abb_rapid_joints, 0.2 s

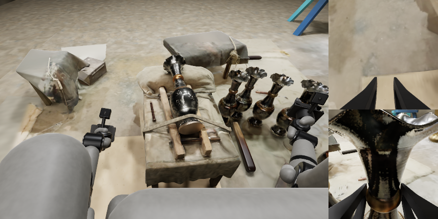R joints -9 11 38 -60 7 -17 -13, 595 -561 239, 89 -46 -2, -46 -89 1, 43. L joints 13 22 7 -104 3 39 -7, 544 335 99, 73 11 -68, -3 -98 -19, 21. Torso joints 15. Base. Camera 63 61 732, 70 0 -71, 0 -100 0
T_ROB_R: MoveAbsJ [-9.3,11.3,37.6,-59.7,6.8,-16.5,-12.6], vmax, fine, tool0;
T_ROB_R: g_MoveTo 43.3;
T_ROB_L: MoveAbsJ [13.3,21.5,7.0,-104.0,2.7,38.8,-7.1], vmax, fine, tool0;
T_ROB_L: g_MoveTo 20.9;
Set_torso [15.0];
Set_base [0.0,0.0,0.0];

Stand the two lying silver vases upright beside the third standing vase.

T_ROB_R: MoveAbsJ [-12.7,12.9,36.2,-50.2,7.7,-22.4,-13.1], vmax, fine, tool0;
T_ROB_R: g_MoveTo 0.0;
T_ROB_L: g_MoveTo 22.0;
